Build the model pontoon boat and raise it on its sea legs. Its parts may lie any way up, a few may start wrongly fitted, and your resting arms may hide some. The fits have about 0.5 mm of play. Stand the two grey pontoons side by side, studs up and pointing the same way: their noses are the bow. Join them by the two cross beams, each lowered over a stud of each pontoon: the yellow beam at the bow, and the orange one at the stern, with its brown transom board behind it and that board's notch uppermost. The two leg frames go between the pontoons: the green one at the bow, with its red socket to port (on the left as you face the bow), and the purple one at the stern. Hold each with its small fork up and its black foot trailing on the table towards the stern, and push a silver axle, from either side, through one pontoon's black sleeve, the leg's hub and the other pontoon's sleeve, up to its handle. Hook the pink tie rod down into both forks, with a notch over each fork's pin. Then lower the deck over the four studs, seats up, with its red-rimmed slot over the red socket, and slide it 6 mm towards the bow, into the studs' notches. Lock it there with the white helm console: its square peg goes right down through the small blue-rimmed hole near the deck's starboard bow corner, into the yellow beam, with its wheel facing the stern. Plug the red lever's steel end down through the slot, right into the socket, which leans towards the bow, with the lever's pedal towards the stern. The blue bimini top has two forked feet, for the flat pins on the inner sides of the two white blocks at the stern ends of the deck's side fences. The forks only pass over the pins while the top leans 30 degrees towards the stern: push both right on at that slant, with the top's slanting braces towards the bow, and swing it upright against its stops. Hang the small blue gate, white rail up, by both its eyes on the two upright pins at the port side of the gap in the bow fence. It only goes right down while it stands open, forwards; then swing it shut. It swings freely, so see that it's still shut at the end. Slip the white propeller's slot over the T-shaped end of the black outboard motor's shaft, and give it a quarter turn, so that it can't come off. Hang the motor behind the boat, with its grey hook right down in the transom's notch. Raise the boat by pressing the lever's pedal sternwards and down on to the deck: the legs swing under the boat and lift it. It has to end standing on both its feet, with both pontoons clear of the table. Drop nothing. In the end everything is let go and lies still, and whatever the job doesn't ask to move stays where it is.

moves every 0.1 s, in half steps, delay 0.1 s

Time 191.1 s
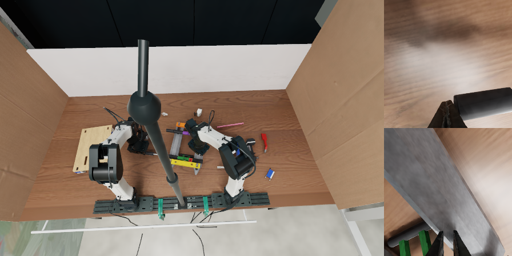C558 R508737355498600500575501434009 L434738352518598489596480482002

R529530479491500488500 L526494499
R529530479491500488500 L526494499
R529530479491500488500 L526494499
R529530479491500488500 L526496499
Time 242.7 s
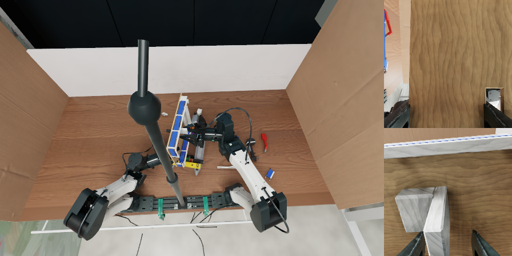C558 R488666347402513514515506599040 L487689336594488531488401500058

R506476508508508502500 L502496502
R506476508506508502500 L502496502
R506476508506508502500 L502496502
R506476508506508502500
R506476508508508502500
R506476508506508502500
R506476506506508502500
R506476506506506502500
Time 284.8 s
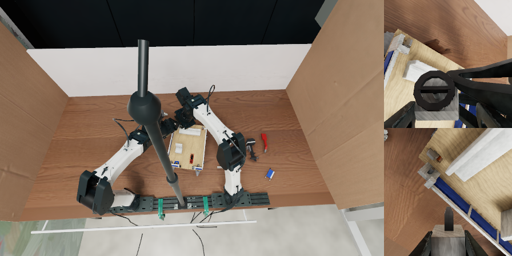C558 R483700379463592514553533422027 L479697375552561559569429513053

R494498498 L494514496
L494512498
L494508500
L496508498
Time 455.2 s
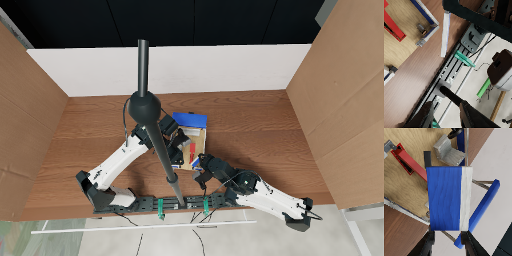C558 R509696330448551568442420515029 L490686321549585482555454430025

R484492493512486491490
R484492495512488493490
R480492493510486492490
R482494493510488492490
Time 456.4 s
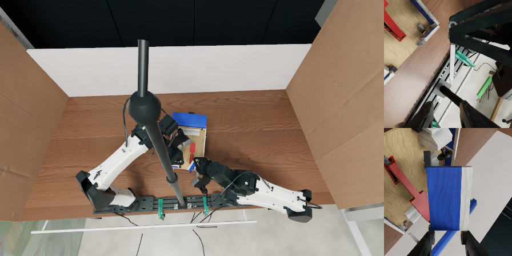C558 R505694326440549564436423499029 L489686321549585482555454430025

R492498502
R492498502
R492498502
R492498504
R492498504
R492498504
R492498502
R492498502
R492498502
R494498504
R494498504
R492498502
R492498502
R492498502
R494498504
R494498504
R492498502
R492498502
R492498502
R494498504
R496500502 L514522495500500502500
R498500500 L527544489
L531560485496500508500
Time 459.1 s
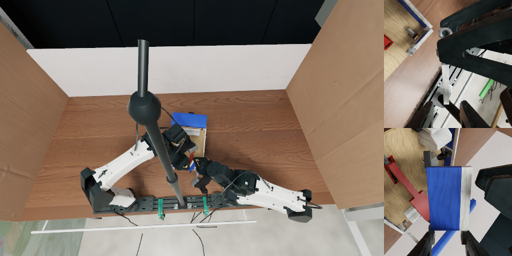C558 R505694326440548564436423498029 L496695318548586482554455429025

L514542499496496508500
L510536498496496508500
L508532498496498506500
L506524500496498506500
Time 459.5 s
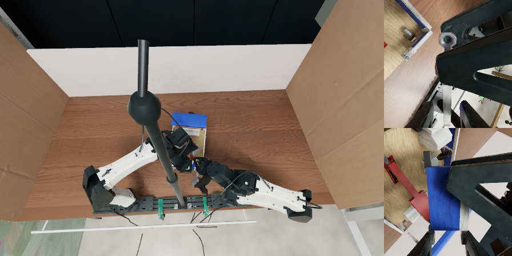C558 R505694326440548564436423498029 L499700317547586481555455430025

L502514502498498504500
L500504502
L500496502500498500500
L500494502
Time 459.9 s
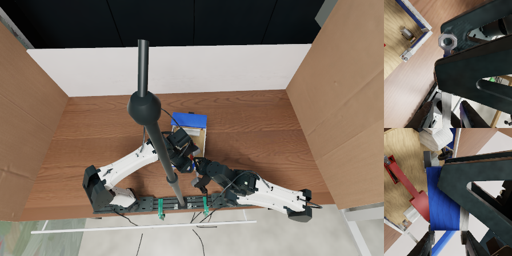C558 R505694326441549564435424498029 L499701317547586481555454430025

L500494502
L500494502
L500494502
L500494502
L500494502
L500494502
L502494504
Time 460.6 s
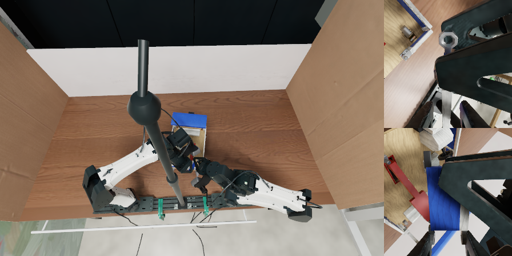C558 R505694326441549564435424498029 L499701317547586481556454431025

L502494504
L502494504
L502494504
L502494504
L502496504
hold
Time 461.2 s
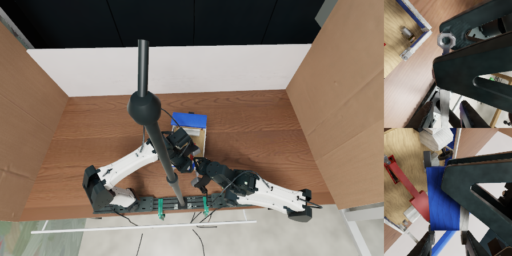C558 R505694326441549564435424498029 L499700317547586481556454431025

hold
hold
hold
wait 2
L500502500502500500475
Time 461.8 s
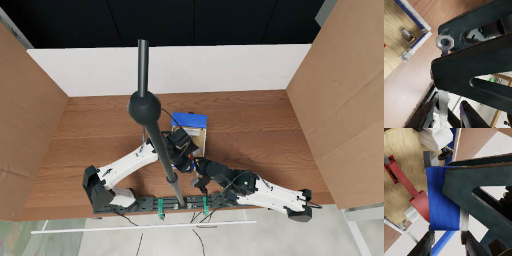C558 R505694326441549564435424498029 L499700317548586481555454430025

L500502500502500500475
L500502500500500500494
hold
hold
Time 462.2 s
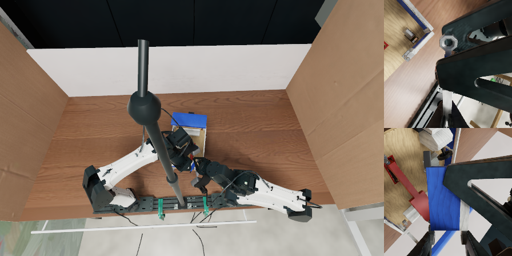C558 R505694326441549564435424498029 L499700317547586482556455430004

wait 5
L500500498
L500500500
R500500500500500500514
R500500500500500500514
R500500500500500500512
hold
hold
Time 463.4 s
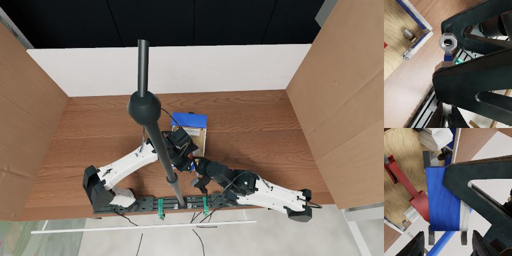C558 R505694326441549564435424498042 L499700317547586482556455430004

hold
R517480485500502502500
R534462468500502506500
R536450470501506512500
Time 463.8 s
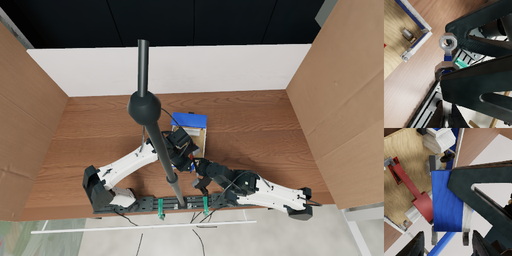C558 R506694324440551562433426497042 L499700317547586481555454430004

R554450505504526510500
R574464536504542500500
R560474537502538500500
R558480535502534496500
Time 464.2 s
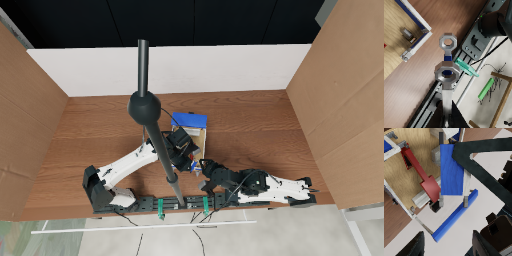C558 R514688323445551567432426501042 L499700317547586481555454430004

R568490537501534488500
R582492538501540484500
R585494532501540482500
R559498519501528486500
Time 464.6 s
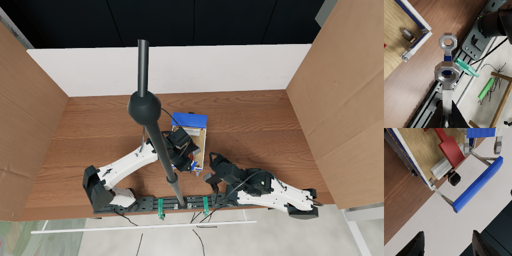C558 R525686329464553577430430516042 L499700317547586481555454430004

R563494515501530486500 L498508498498498508497
R575490514499534484500 L498514496493494516497
R564488511498530490500 L498514498493492516497
R566490503499530488500 L502514500493490518497
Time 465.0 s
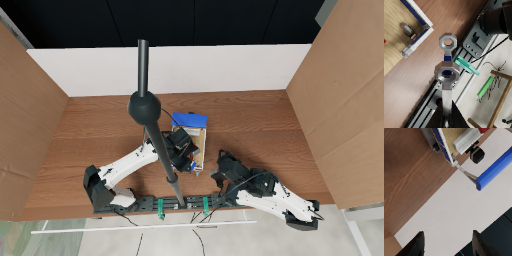C558 R536685331482555581430435529042 L498701316545587480557454432004

R572494493493530484500 L504512500493490520497
R558494497497526488500 L504510502495490518497
R559492491496528490500 L502514500495488524497
R557496485493526486500 L500516498495484528497
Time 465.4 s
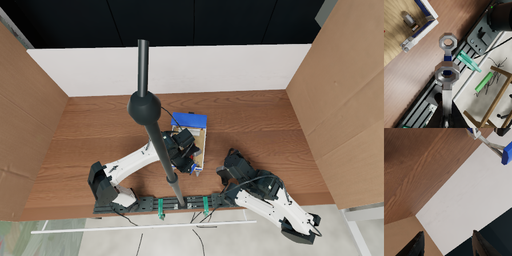C558 R548684330500558581431441542042 L498703315537590477565457437004

R559490487494530490500 L502516500495484528497
R538492496500524496500 L498522500494480534497
R522498497500514496500 L496524498494478538497
R512500499498506496500 L494524496496476540497
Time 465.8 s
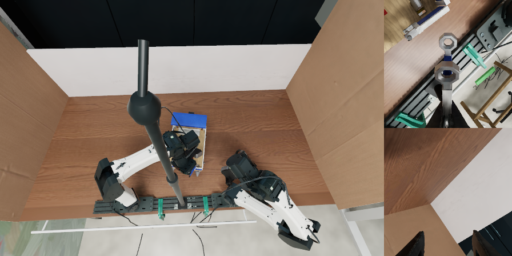C558 R554682329511560580435444551042 L498706314526593474573463443004

R510500498 L492522498498474540497
R506500498 L492518500500476540497
L494516502502478538497
L496516502504480534497
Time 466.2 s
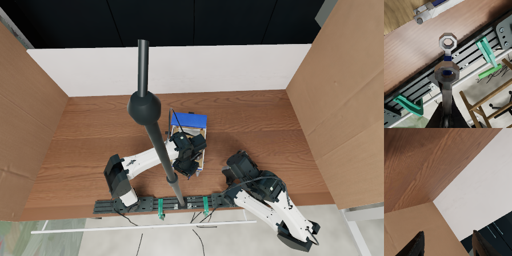C558 R555682328512560579435445552042 L497710311508595471586479453004

L494516502506482534497
R504500500 L492516502506482536497
R506500500 L494516502508484534497
R506500500 L496512506509488524497
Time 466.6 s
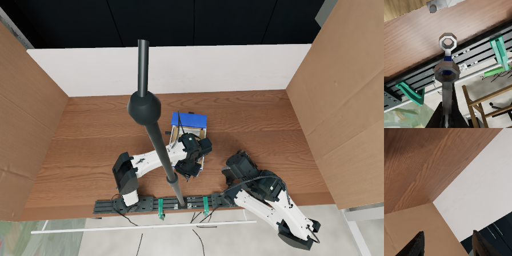C558 R554682328512560579435444552042 L496712310496596471591491459004

R504502500 L498506508507492514497
R504502498 L498502510508494508497
R502504498 L498502508506498508497
R502504498 L498502508506498508497
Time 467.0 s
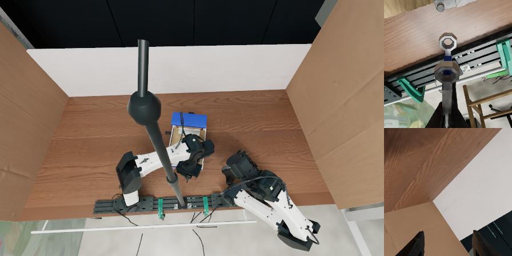C558 R555682329513559579435445552042 L496712310492596472593496463004

R502504498 L498502508506500506497
R502504498 L498504506504500506497
R502504498 L498504506504500506497
R502504498 L498504506504500506497
R502504498 L498504506504500506497
R502504498 L498504506504500506497
L498504506504500506497
L498502506504500506497
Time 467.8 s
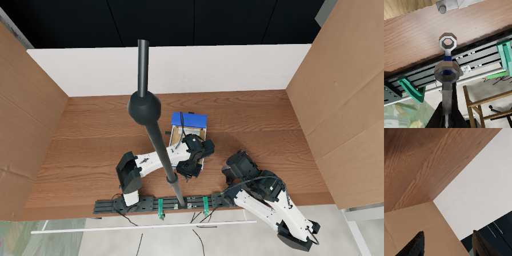C558 R555682329513560579435445552042 L496712310492596472593497463004

L498502504
hold
hold
hold
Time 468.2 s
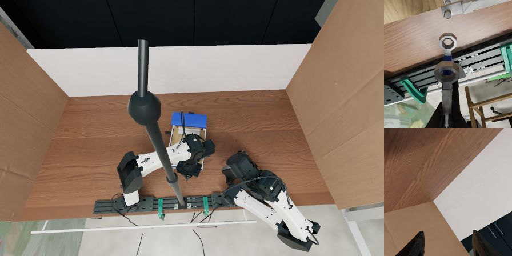C558 R555682328513560579435445552042 L496713311490596473593499463004

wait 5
L500510498502500498497
L498520498502498496497
L494536496500498500497
L488544495498498506497
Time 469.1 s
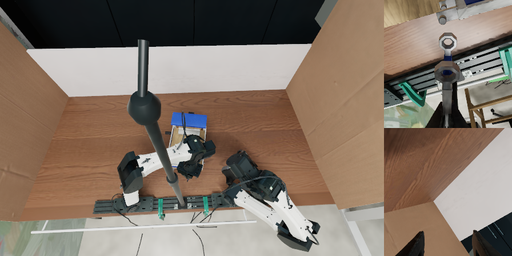C558 R555683328513560579435445553042 L496716311490596474593499463004

L490532496
L490526504
L487524511
L491516518498500502497
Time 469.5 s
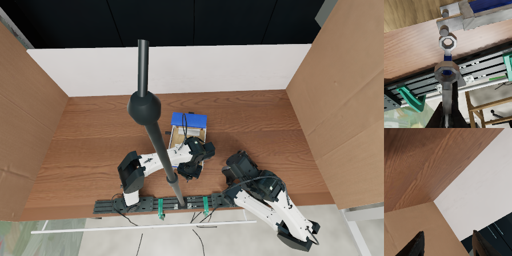C558 R555683328513560579435445553042 L496718311490596474593500463004

L495506520
L497504522
L503502524
L501502512
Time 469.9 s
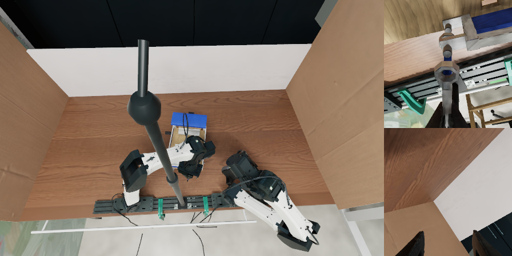C558 R555683328513560579435445553042 L497719313489596474593501464004

L500502504
hold
hold
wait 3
L496504504500500496497
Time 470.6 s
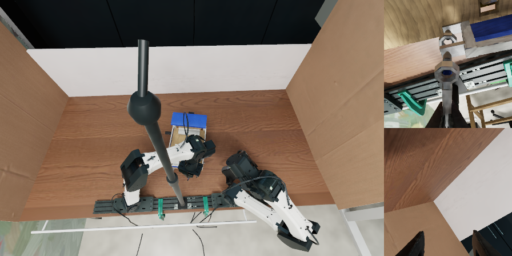C558 R555683328513560579435445553042 L497720314489596474593500464004

L494506508502500494497
L490510506
L490508502
L490514500
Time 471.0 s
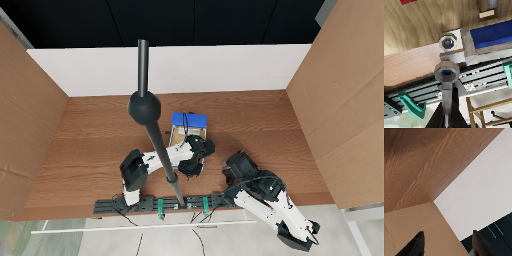C558 R555683328513560579435445553042 L497720314491596474593499463004

L490520500498500502497
L488526499
L488530499498500506497
L488530499496498508497
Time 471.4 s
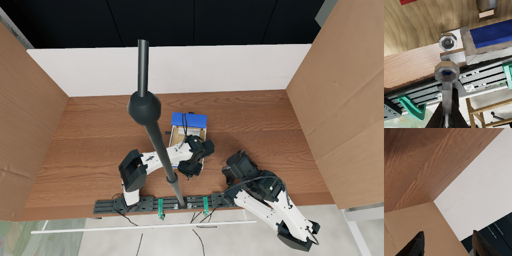C558 R555683328513560579435445553042 L497720314492597475593498463004

L488530499496498508497
L490530500496498508497
L488530499496498508497
L488530499496498508497
L488530499496498508497
L488530499496498508497
L488530499496498508497
L488530499496498508497
L494516494498500508497
L501500488498500510497
L500498492498500508497
L502496498
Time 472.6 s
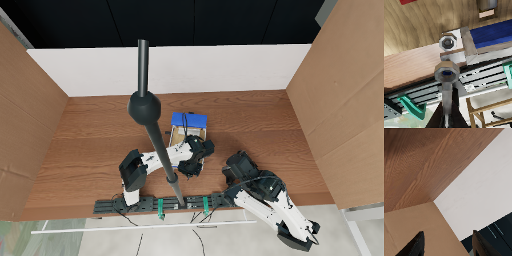C558 R555683328513560579435445553042 L497720314491596475593499463004

L502498498
hold
hold
hold
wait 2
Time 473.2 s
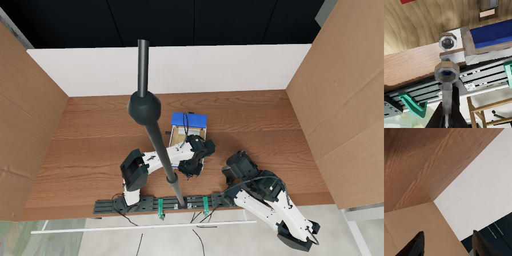C558 R555683328513560579435445553042 L497720315490596474593500463004

hold
hold
hold
hold
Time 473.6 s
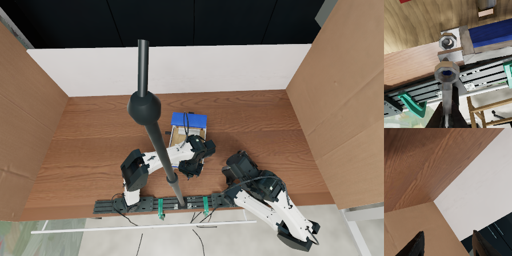C558 R555683328513560579435445553042 L497720314490596474593500463004

hold
L498502500
L494504500498502502497
L494506500
L496508500
L496508500498502504497
L496508500
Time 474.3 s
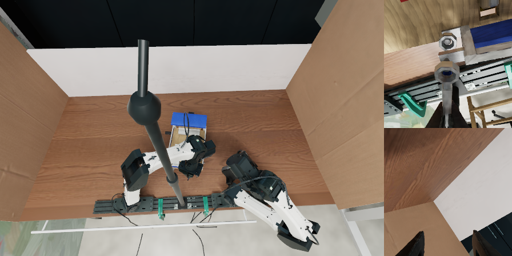C558 R555683328513560579435445553042 L497720314489596474593501463004

L498508500
L498504500
hold
hold
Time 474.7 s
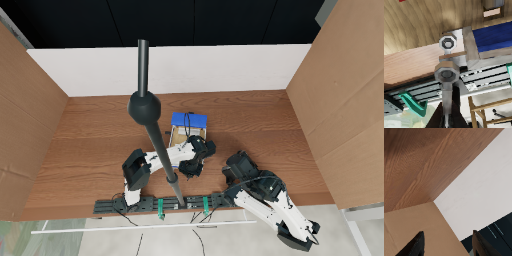C558 R555683328513560579435445553042 L497721314487596473593502463004

L498502500498500494497
L498502498498500490497
L494504498498500490497
L492502498498500490497
L488500503500510496497
L484500509500522500497
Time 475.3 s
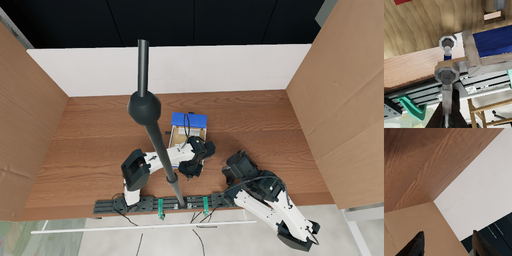C558 R555683328513560579435445553042 L497722314489596474593501462004

L479500515502534500497
L479500517500542500497
L479502517500546500497
L479502519500548500497
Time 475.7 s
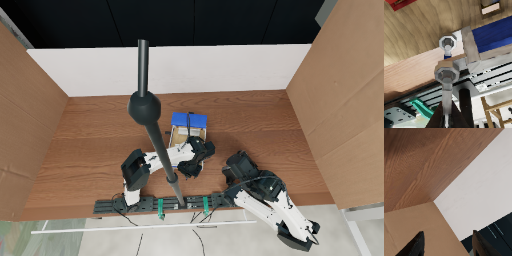C558 R555683328513560579435445553042 L495722315485596476586501449004

L481500521500550500497
L481500523500550500497
L481500523500550498497
L483500525498550498497
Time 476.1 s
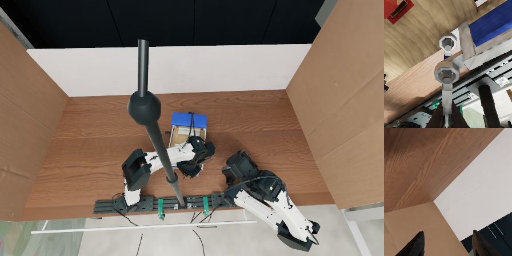C558 R555683328513560579435445553042 L492722317479596481569501428004

L483500525498550500497
L483500525500550500497
L483500525502550498497
L481500525502552496497
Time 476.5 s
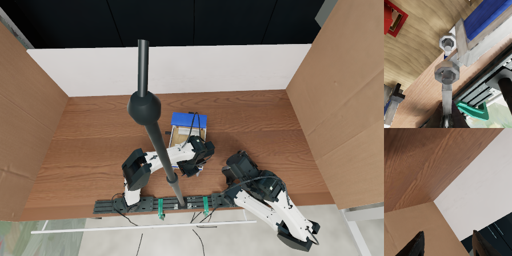C558 R555683328513560579435445553042 L490722319476596486552501415004

L483500525502552496497
L481500525502552498497
L483500525502550498497
L483498525502550498497
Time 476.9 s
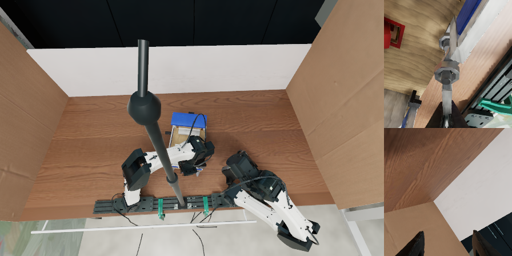C558 R555683328513560579435445553042 L489722322473596492530501405004

L485498525502550500497
L487498525502550500497
L487498519500536498497
L489498519500536498497
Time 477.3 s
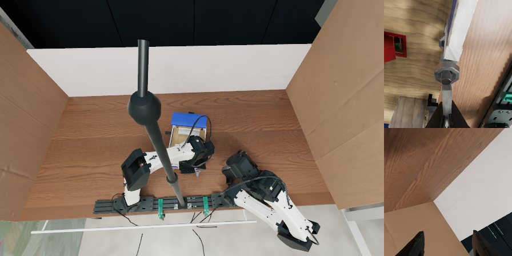C558 R555683328513560579435445553042 L488722325471596500504501400004

L489498519500540498497
L489498517502532498497
L494498510500520500497
L498500502498508502497
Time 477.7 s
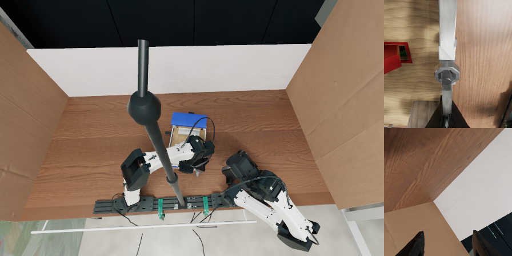C558 R555683328513560579435445553042 L488722327472596504490501401004

hold
hold
L498500506
L498500506
hold
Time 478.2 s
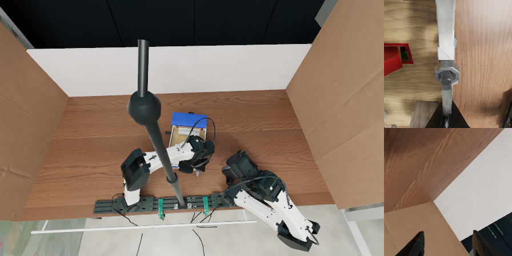C558 R555683328513560579435445553042 L488722327472596504488501401004

L500500500
hold
L500500500500500500515
L498500500500500500515
L498500500500500500511
hold
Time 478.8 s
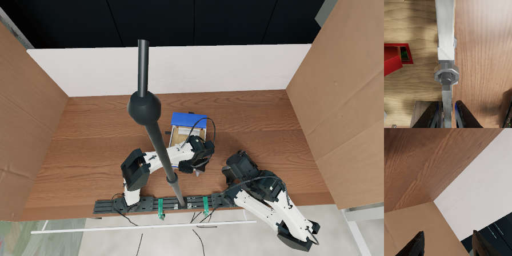C558 R555683328513560579435445553042 L488722327472596504488501401018

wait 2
L508476494498500498500
L521450487496500498500
L530432497500504492500
L532432506504510490500
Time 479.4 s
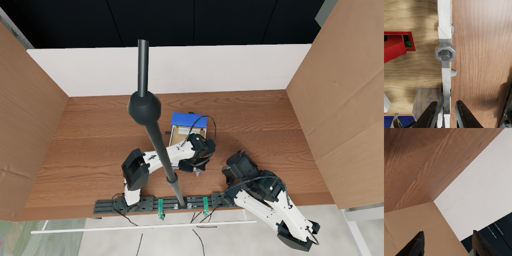C558 R555683328513560579435445553042 L490715327471596504487500401018

L521450523513510481491
L512468539520510469491
L512474539524512467500
L505466530523512471500
